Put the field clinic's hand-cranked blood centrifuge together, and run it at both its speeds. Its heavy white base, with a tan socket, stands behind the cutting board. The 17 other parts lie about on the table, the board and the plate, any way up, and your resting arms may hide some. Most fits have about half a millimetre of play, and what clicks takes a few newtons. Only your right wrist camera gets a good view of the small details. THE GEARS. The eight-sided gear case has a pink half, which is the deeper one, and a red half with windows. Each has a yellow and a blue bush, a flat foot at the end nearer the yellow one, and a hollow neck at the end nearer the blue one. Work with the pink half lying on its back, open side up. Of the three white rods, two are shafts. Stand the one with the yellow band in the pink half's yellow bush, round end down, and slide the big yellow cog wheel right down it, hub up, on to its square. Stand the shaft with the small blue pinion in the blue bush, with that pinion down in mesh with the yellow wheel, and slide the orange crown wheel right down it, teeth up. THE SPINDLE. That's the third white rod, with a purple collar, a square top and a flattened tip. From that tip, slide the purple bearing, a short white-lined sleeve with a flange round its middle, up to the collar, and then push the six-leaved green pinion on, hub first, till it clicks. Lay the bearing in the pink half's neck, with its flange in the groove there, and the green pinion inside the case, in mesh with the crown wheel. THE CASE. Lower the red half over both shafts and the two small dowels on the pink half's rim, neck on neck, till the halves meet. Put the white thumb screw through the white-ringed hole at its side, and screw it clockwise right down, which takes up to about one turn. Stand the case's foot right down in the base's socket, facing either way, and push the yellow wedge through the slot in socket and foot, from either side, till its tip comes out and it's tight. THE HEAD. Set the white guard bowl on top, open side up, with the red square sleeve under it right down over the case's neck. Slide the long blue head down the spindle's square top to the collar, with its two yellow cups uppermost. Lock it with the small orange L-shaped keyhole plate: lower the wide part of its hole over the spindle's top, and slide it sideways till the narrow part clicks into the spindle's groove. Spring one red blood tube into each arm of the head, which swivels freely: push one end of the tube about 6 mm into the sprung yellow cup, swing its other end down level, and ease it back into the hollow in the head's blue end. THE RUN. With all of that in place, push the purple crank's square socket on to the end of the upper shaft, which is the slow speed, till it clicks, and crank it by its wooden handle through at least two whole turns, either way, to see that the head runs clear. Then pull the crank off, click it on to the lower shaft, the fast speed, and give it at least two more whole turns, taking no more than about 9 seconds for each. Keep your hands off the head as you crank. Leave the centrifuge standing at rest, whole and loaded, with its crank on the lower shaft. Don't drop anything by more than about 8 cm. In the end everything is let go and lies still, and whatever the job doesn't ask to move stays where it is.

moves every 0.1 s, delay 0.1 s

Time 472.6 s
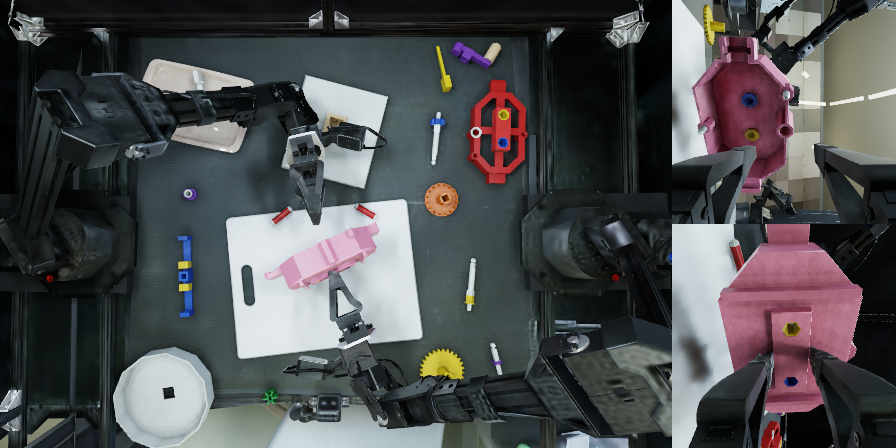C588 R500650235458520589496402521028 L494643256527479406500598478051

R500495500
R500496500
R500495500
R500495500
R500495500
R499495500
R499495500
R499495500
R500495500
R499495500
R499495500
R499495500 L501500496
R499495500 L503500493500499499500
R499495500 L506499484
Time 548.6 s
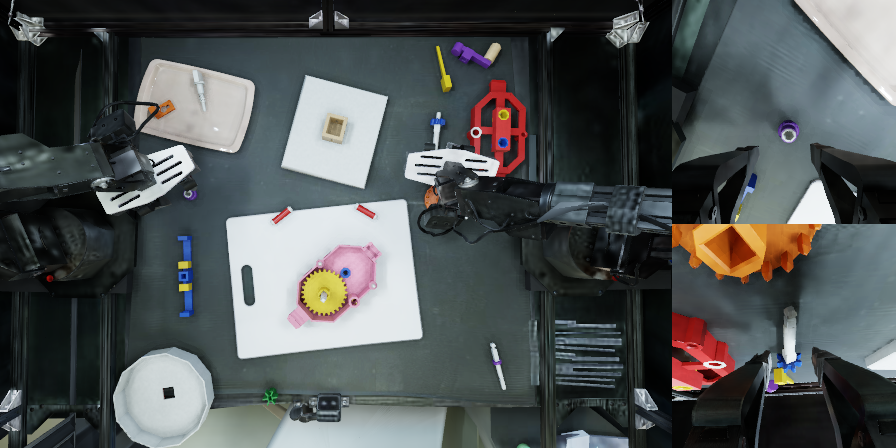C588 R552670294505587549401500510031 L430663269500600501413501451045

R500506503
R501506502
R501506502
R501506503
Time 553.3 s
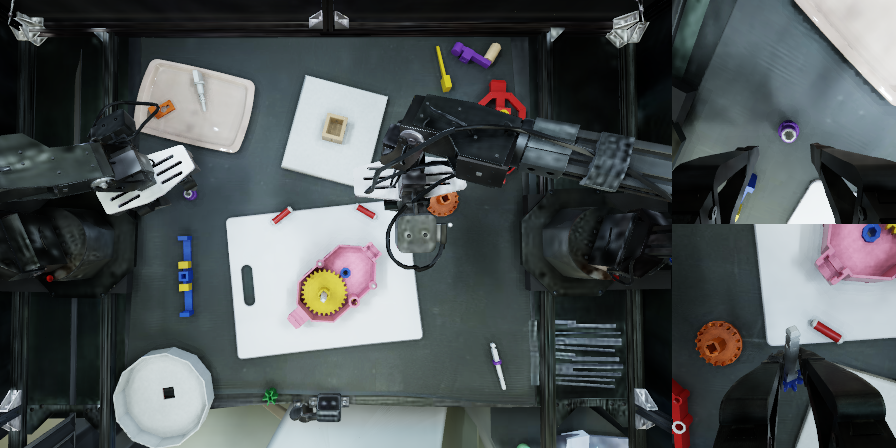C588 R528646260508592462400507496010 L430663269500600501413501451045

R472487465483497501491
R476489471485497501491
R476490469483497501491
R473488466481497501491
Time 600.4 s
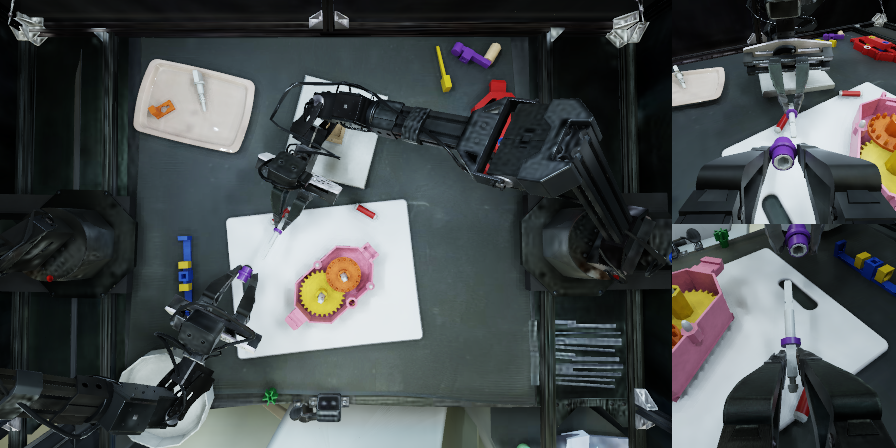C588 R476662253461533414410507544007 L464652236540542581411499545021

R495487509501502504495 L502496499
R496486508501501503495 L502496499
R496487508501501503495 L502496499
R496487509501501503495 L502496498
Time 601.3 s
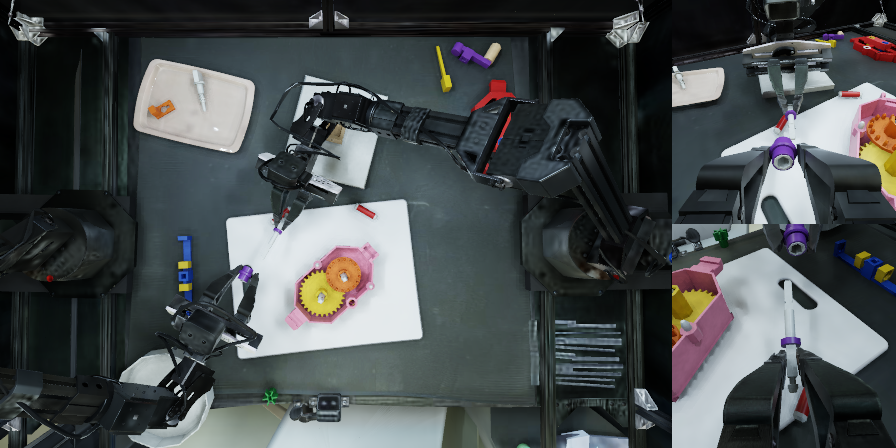C588 R476662253461533414410507544007 L464652236540542581411499545021

R497488508 L501497499
R497488508 L501497499
R497488508 L501497499
R497488509 L500498499
R497488508 L501497499
R497488508 L500498500
R497487508
R497487508
R497487508
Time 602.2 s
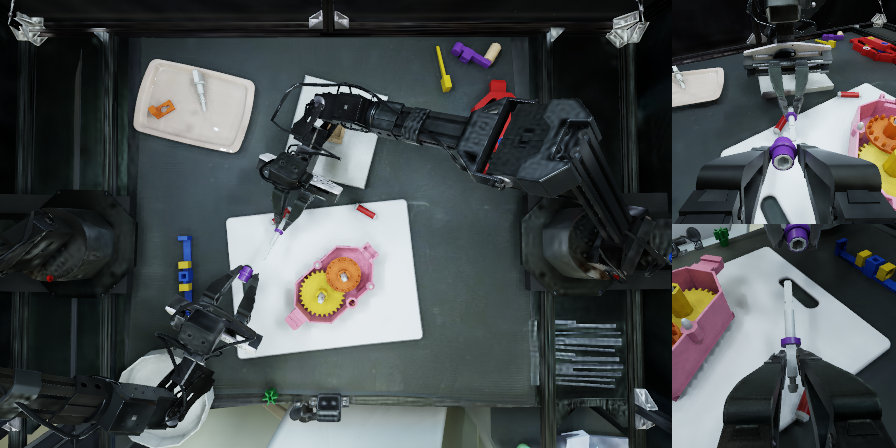C588 R477662253461533414410507544007 L464651236540543581411500545021

R497488507
R497489505
R498491503
R498492502
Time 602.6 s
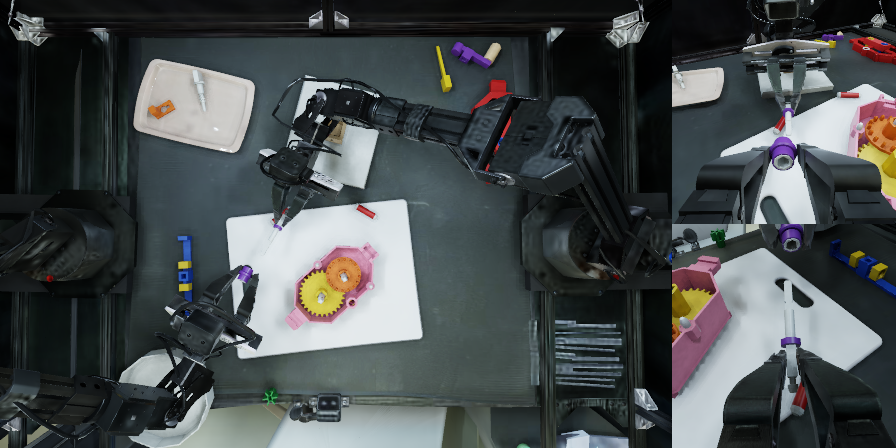C588 R476661255459533415411506545007 L464651236541543581411500545021

R498492501
R498492502
R498492501
R498492502
R498494501
R499496501
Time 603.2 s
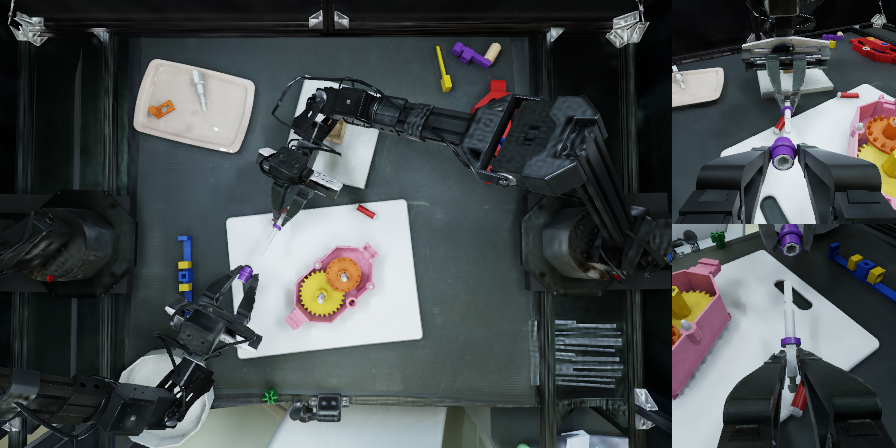C588 R476660255459533415411505545007 L464651236541543581411500545021

R499498500
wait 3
L501501500
L501502501501500499490
L503504501501501499490
L505506502501502499490
L505508504
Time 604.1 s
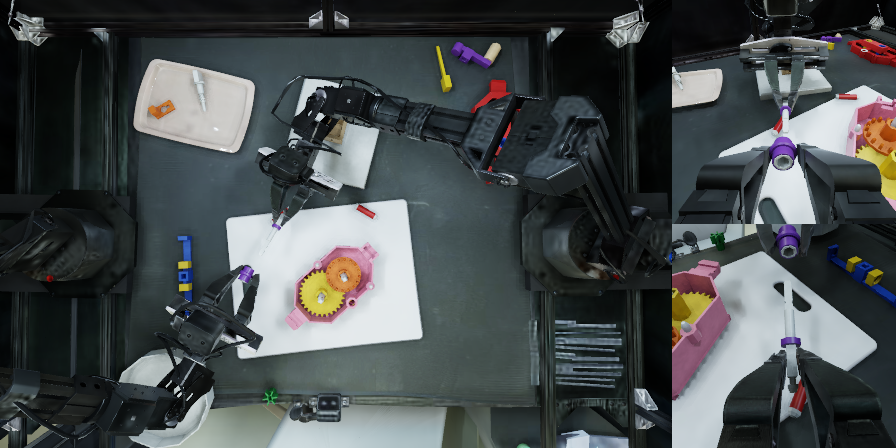C588 R476660255459533415411505545007 L466651236542542580411501546021

L504509506501501499490
L502508505
L502508505
L502507506
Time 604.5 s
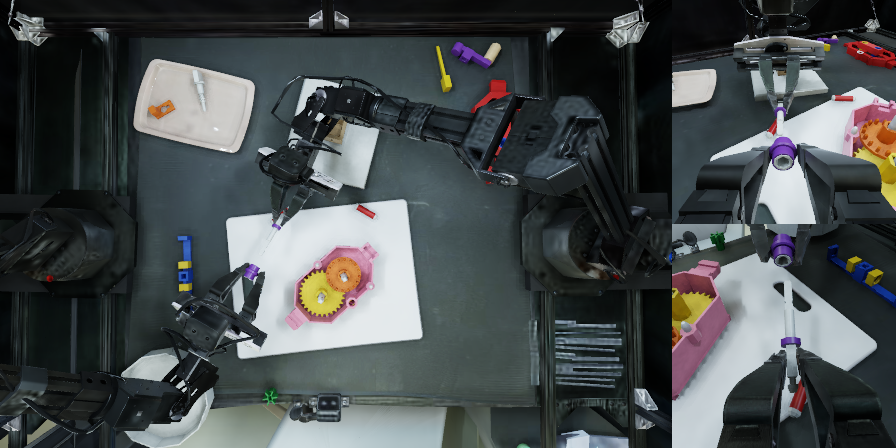C588 R476660255459533415411505545007 L467652237544541580412503547021

L501507507
L501507508
L501507507
L500506505
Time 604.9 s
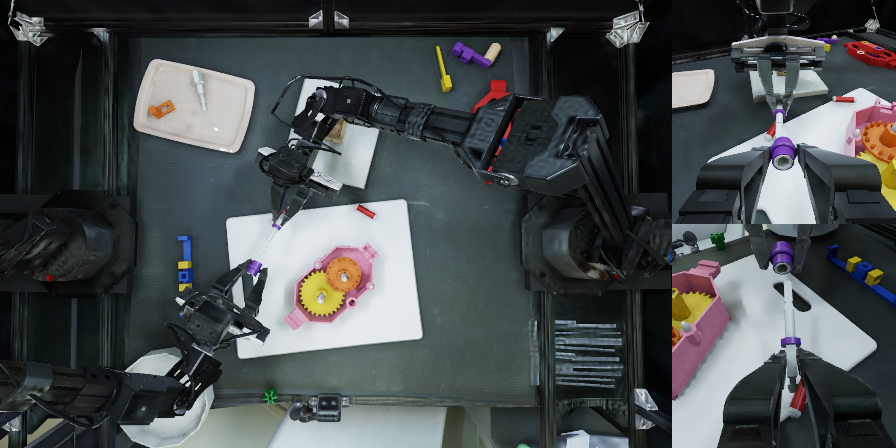C588 R476659255459533415411505545007 L468653239544541580412503547021

L499506504
L498505502
L498505502
L498505502
L498505502
L498505502
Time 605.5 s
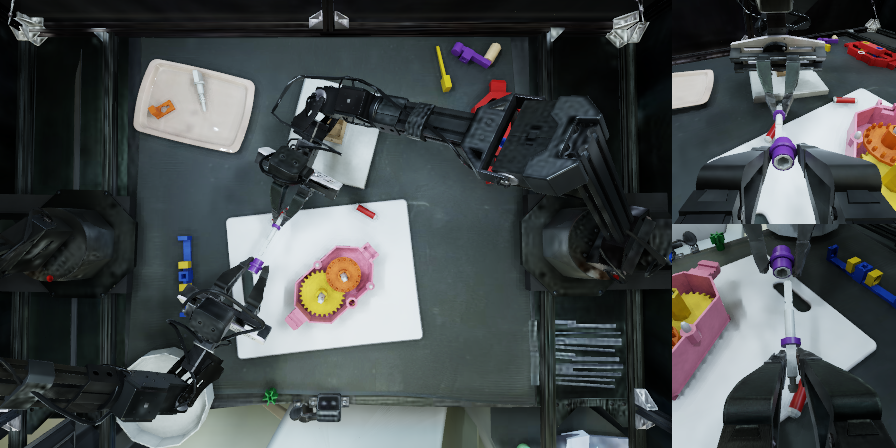C588 R476659255459533415411505545007 L468653239544541580412503547021

L499504501
L499503501
L499503501
L499503501
L499503501
L499503501
L499502501
L499503502
L499503501
L499503501
L499503501
L499503501
L499503501
L499503501
L499502501
L499502501
L499502501
L499502501
L499502501
L499503501
L499502501
L498502501
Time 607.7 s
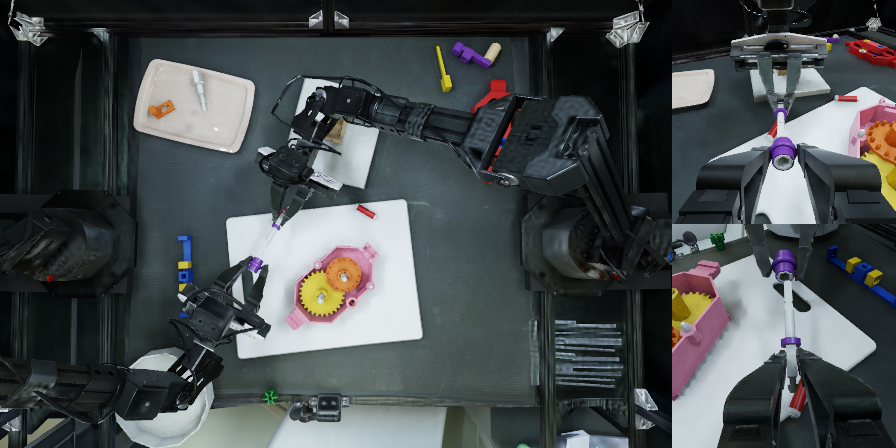C588 R476659255458533415411505545007 L468654240543541580412502547021

L498501501501499501490
L499502502
L500502504500499501490
L501502506
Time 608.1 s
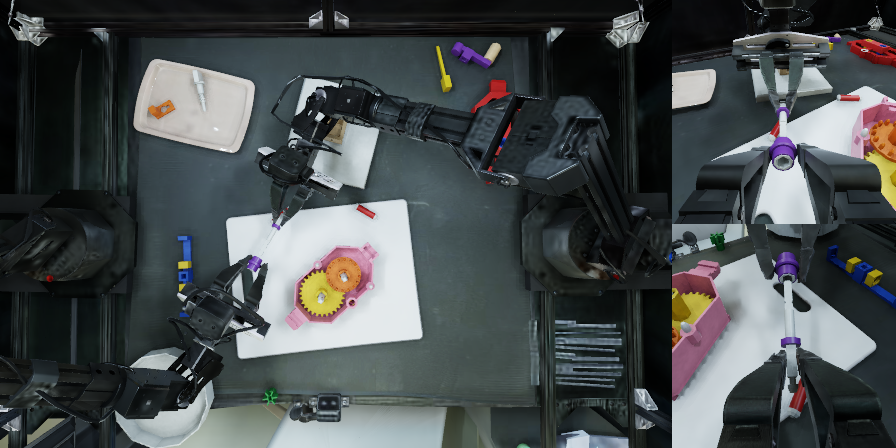C588 R476659255458533415411505545007 L468654240543541581411501546021

L502503506499499501490
L504502506
L504502507498500501490
L504501507
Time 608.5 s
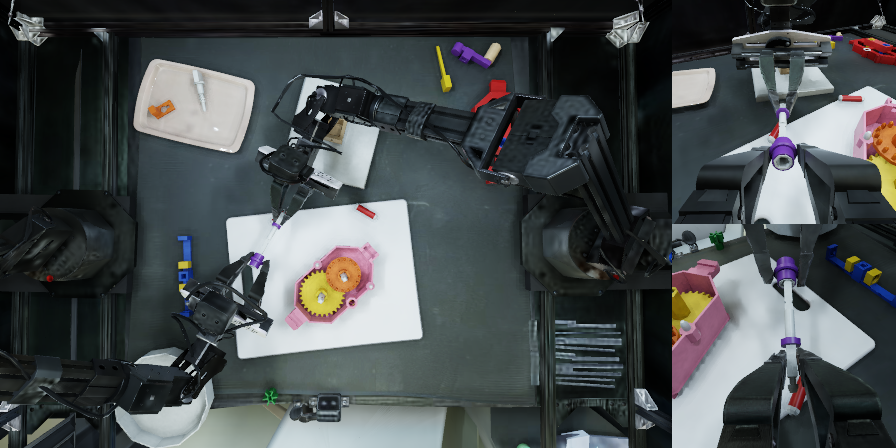C588 R476660256458533415411505546007 L468655242542542581411502546021

R499499498 L504500506498501500490
R499499497 L503499505
R499498496 L503499504
R499498496 L502499504
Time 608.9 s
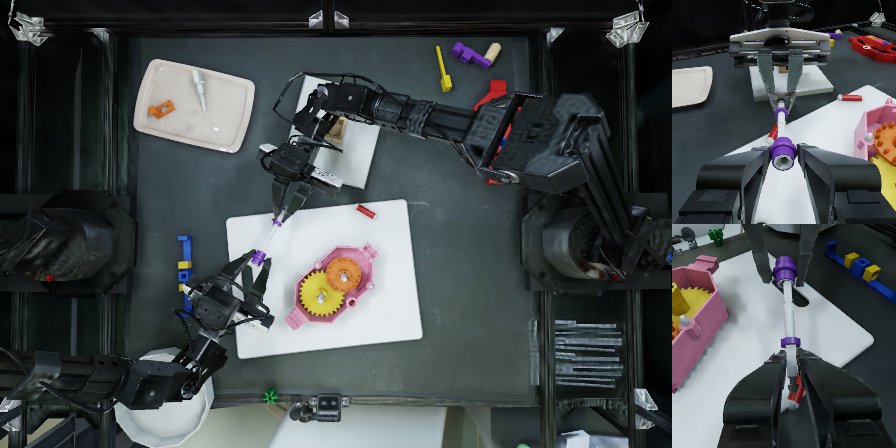C588 R476660257458534416411505546006 L469655242543543580412502547021

R499498496 L502499504
R498498495 L502499504
R499499495 L502499504
R499498496 L502499504
R499498496 L502499504
R499499496 L502499505
R499499496 L502499504
R499498496 L502499504
R499498496 L502499504
R498498496 L502499504
R499498496 L502499504
R499499496 L502499504
R499499496 L502499504
R501500499500499499495 L501498504
R502501501 L501497505500498499490
R504501503 L500497505
R505502506 L500498504
R504502506 L500498503
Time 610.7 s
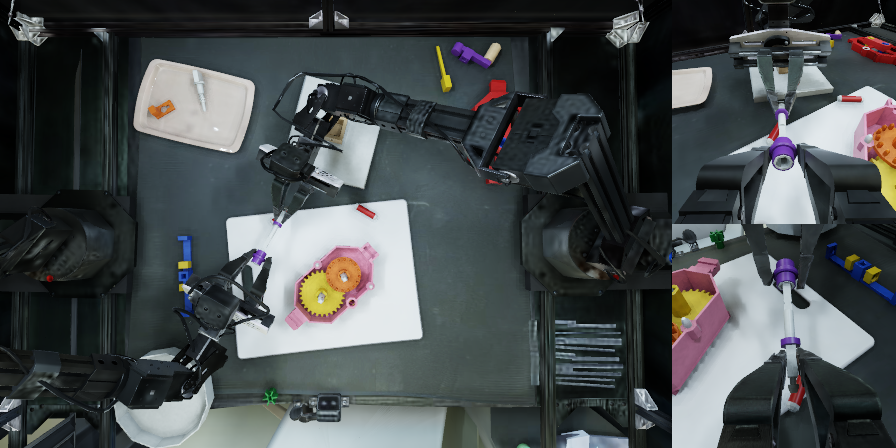C588 R476659256458533415411505546006 L469655243543543580412502547021

R504502506 L500498503
R504502507 L500498503
R504503507 L500498503
R504502506 L500498503
R504502506 L499499503
R504503506 L499499503
R504503506 L500499502
R504503505 L499500502
R504503505 L499500502
R504504505 L499500502
R504504504
R504504504
R504504504
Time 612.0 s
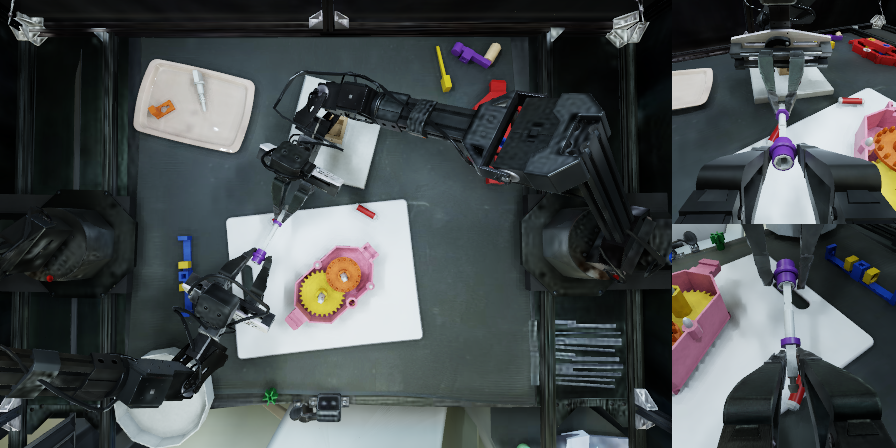C588 R477659257458532415411505546006 L469655243543542580411502546021

R503503504
R502502504
R502501503
R502502503
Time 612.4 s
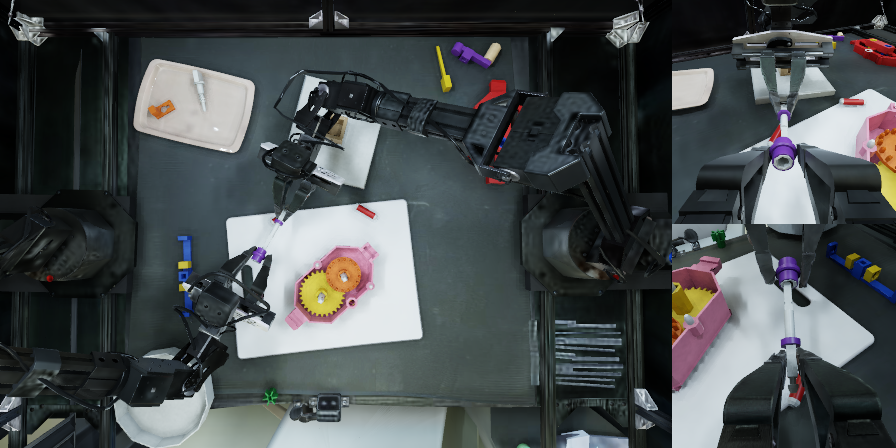C588 R477659257459533415411505545006 L469655244542542580411503546021

R501501502
R501501502
R501502502
R501501502
R501502502
R501501502
R501501502
R501502501
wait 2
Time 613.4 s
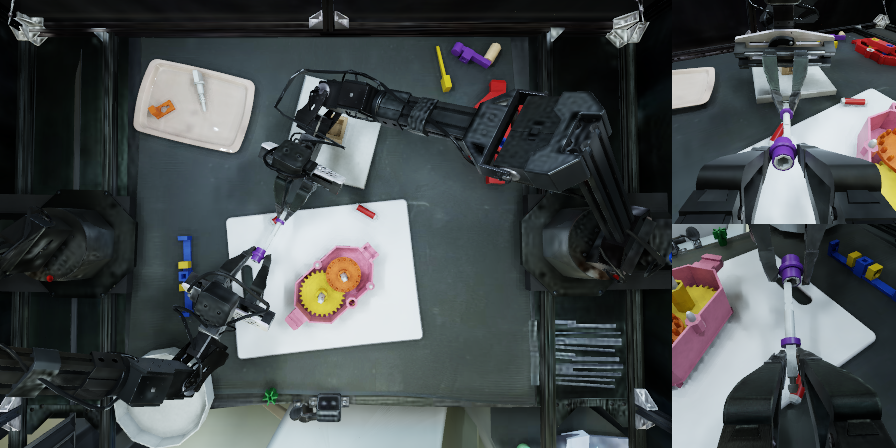C588 R477660258459533415411505545006 L469655244542543580411503545021

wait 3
R498501502 L501499499501501500490
R498501503501501500495 L502499498
R498501503 L502499499
R499501502
R498500499
R497499497
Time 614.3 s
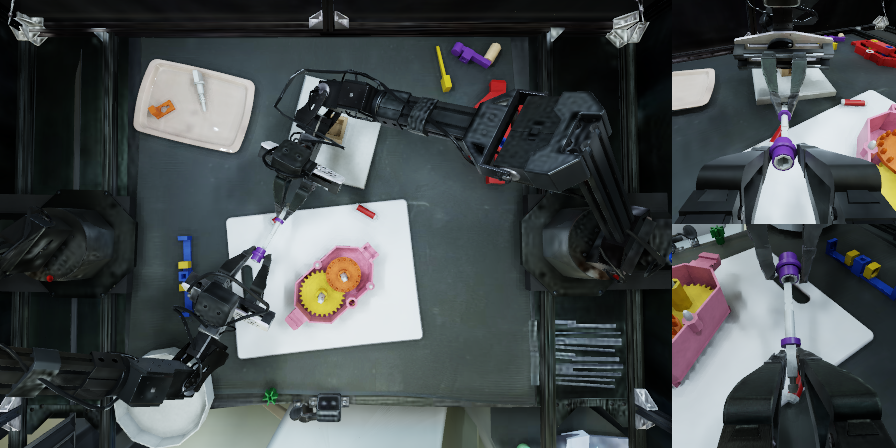C588 R477660258459534416411505545006 L469655244542542580411503545021

R497499495 L501501499
R496498494 L501502500
R496498492 L501502500
R496498491498500500495 L501503500500501501490
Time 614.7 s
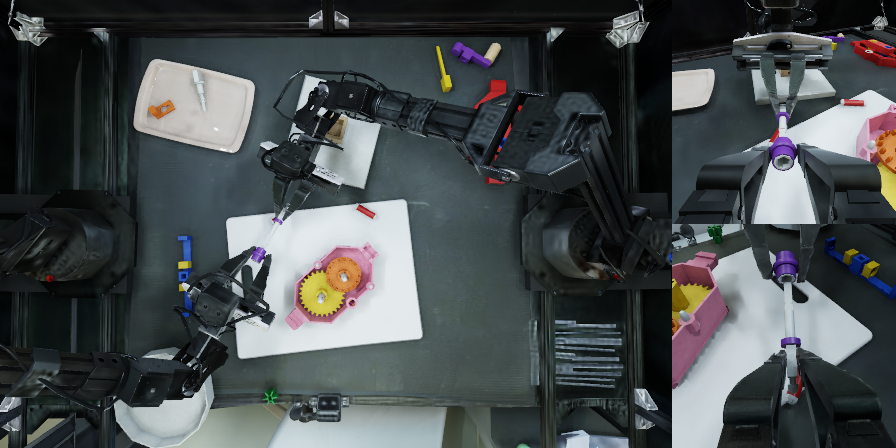C588 R477660258458534416411505546006 L469654244542542580411503545021

R496497492 L501503499
R497497492 L501502500
R498498492 L501502501
R497498492 L501502501
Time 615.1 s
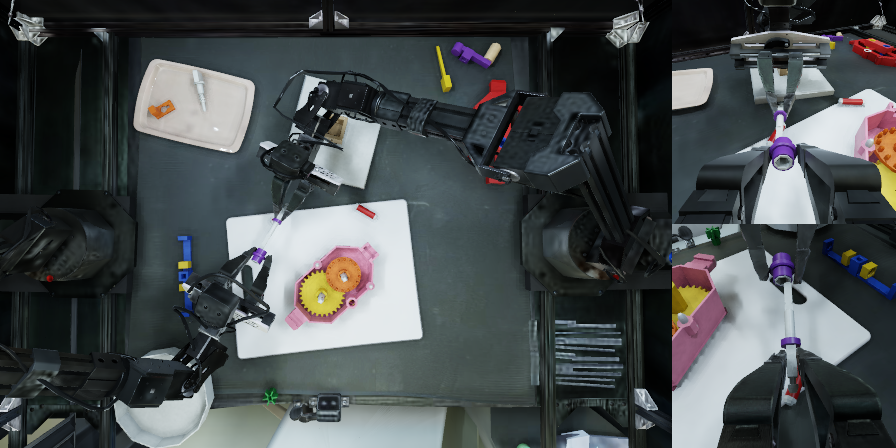C588 R476660258458534416412505547006 L469655243543542580411503546021

R497498492 L501502501
R497498492 L501502501
R497498492
R497498492
R498498492
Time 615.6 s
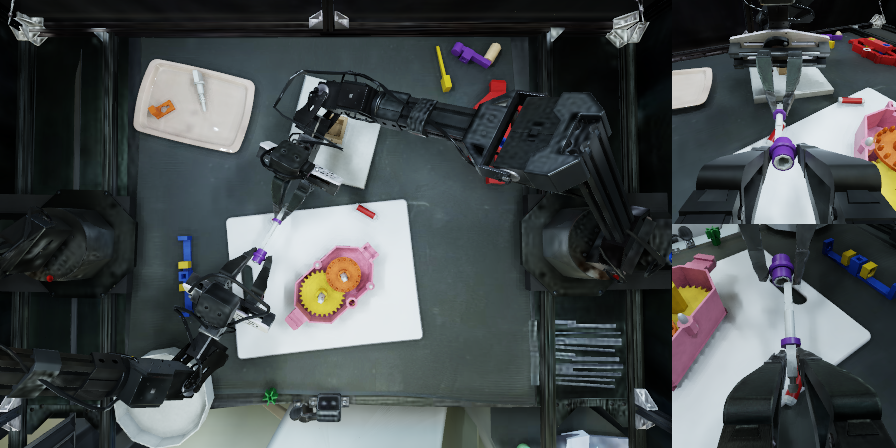C588 R476660258458534416412505547006 L470655243543543580411502546021

R498499493
R498499493
R498499493
R498499493
R498499493
R499499492
R499499492 L500500502
R500498492499498500495 L499500502499499500490
R500498492 L500499502
R501499492 L499499502499498499490
R501498491499497500495 L499499503
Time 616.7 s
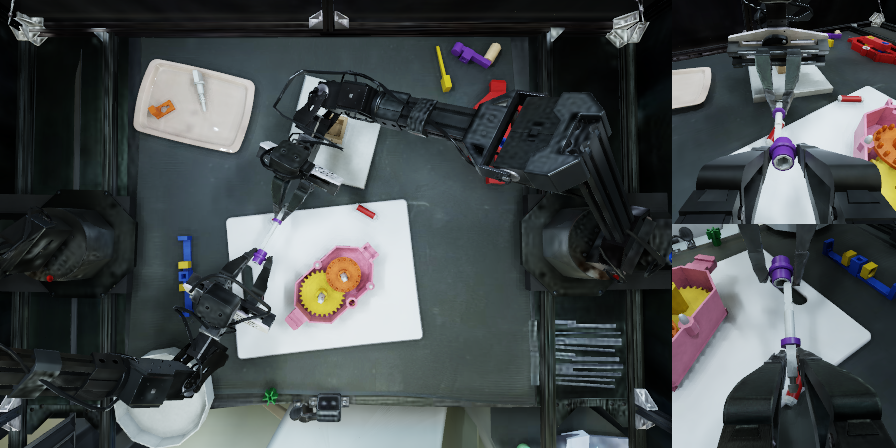C588 R476660258458534416412505547006 L470655243543543579412502547021

R501499491 L499499503
R500499492 L499499503
R499500491 L499499503
R498500491499499500495 L500500502
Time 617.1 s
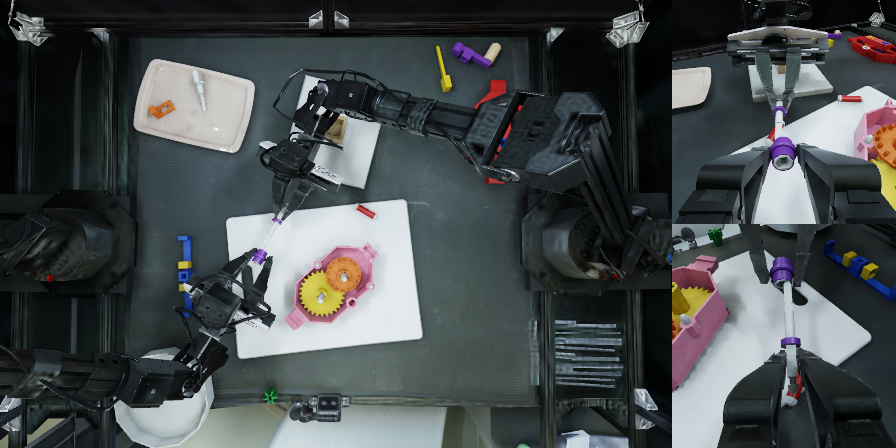C588 R476659258458534416411505546006 L470655243543543579412502547021

R497500490 L500499502499499500490
R496500490 L500500502
R496500490 L500500503
R497500490 L500499503
R497500490 L500499503
R497500490 L500500503
R497500490 L500499503
R497500489 L500500503
R498501490 L500500503
R498501490 L500499503
R497500490 L500499503
R498501490 L500499503
R498501490 L500499503
R498501490 L500499503
R497500490 L500499503
R497500491 L500499501
R498501492499500501495 L499499499500500500490
R498500494 L499499496
R499500495 L499499494500502500490
R500502496 L499499491
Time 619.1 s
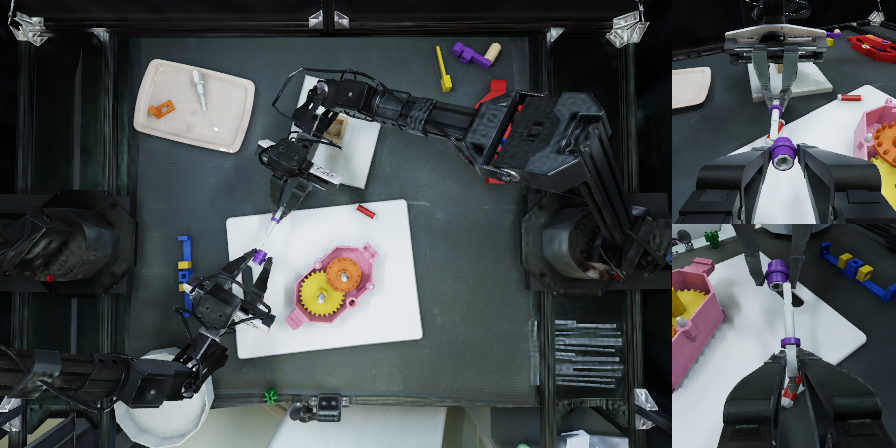C588 R475659258457533416412505547006 L470655243543543579412502547021

R501502497 L499500491499503499490
R503504501 L499499489499503499490
R505506506 L498499490
R504506508501501499495 L498499492
